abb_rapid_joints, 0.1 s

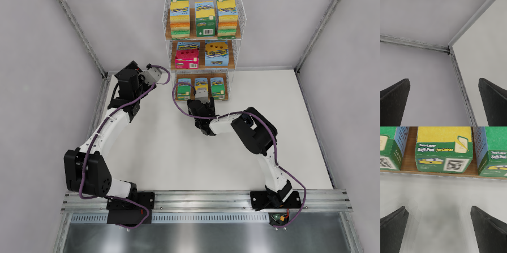R joints 43 126 72 27 40 13, 459 -10 51, 93 0 -36, 3 -100 7, 78. L joints -12 81 66 -2 -15 54, 450 284 283, 95 8 -30, -22 -53 -82, 85. Camera -158 15 939, 49 3 -87, 0 -100 -4
T_ROB_R: MoveAbsJ [43.1,126.2,72.2,26.9,39.7,12.8], vmax, fine, tool0;
T_ROB_R: g_MoveTo 78.1;
T_ROB_L: MoveAbsJ [-12.0,81.3,65.9,-2.2,-14.9,54.0], vmax, fine, tool0;
T_ROB_L: g_MoveTo 84.7;

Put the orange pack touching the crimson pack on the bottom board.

T_ROB_R: MoveAbsJ [44.6,121.8,69.3,27.7,42.8,15.2], vmax, fine, tool0;
T_ROB_R: g_MoveTo 77.5;
T_ROB_L: g_MoveTo 86.0;
